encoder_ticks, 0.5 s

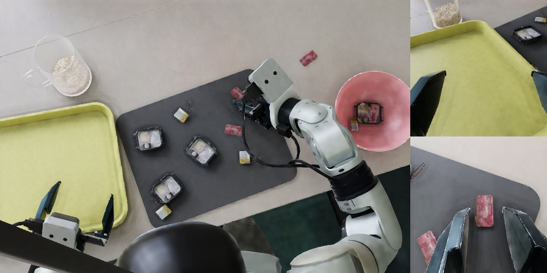R joints -17 -37 4 -14 27 56 27, 303 -141 14, 56 50 -67, 53 -83 -17, 29. L joints 34 21 7 -35 -12 7 -28, 198 153 40, 85 -42 -31, -45 -89 -5, 82. Camera 78 -18 946, 18 -4 -98, -23 -97 0
1856,1629,2093,1891,2354,2689,2357,29,2440,2289,2125,1650,1916,2126,1728,82

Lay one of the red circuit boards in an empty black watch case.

1858,1630,2098,1896,2348,2682,2362,9,2440,2289,2125,1650,1916,2126,1728,82
